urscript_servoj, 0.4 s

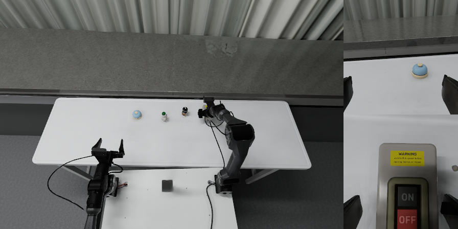R joints 7 106 -59 -10 18 13, 411 -262 40, 47 0 -88, 0 -100 0, 80. L joints -1 0 3 -7 12 5, 184 277 174, 99 -6 -14, -7 -99 -7, 100. Camera -170 -17 1029, 51 -2 -86, -3 -100 0
servoj([0.1257, 1.8478, -1.0302, -0.1753, 0.3219, 0.2266]) # right
rq_move(51) # right
servoj([-0.0107, 0.0038, 0.0570, -0.1152, 0.2040, 0.0802]) # left
rq_move(0) # left

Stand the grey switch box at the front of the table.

servoj([0.1210, 1.8528, -1.0230, -0.1791, 0.3121, 0.2296]) # right
rq_move(50) # right
